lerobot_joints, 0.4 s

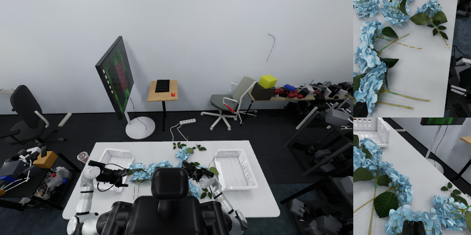R joints -15 -37 13 -115 -60 38 -134, 401 -103 251, 61 67 -43, 79 -56 24, 0. L joints -9 55 29 -105 101 100 151, 280 322 326, 11 -68 -73, -96 -27 10, 88. Camera -121 -58 1366, 70 1 -71, 0 -100 -1
{"right_j1.pos": -14.8, "right_j2.pos": -37.0, "right_j3.pos": 12.8, "right_j4.pos": -115.1, "right_j5.pos": -59.8, "right_j6.pos": 38.5, "right_j7.pos": -133.8, "right_grip.pos": 0, "left_j1.pos": -9.2, "left_j2.pos": 55.0, "left_j3.pos": 29.0, "left_j4.pos": -104.8, "left_j5.pos": 101.1, "left_j6.pos": 99.9, "left_j7.pos": 150.8, "left_grip.pos": 100}

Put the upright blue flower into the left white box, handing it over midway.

{"right_j1.pos": -18.2, "right_j2.pos": -39.5, "right_j3.pos": 6.7, "right_j4.pos": -126.6, "right_j5.pos": -56.0, "right_j6.pos": 49.7, "right_j7.pos": -120.3, "right_grip.pos": 0, "left_j1.pos": -9.2, "left_j2.pos": 55.0, "left_j3.pos": 29.0, "left_j4.pos": -104.8, "left_j5.pos": 101.1, "left_j6.pos": 99.9, "left_j7.pos": 150.8, "left_grip.pos": 100}
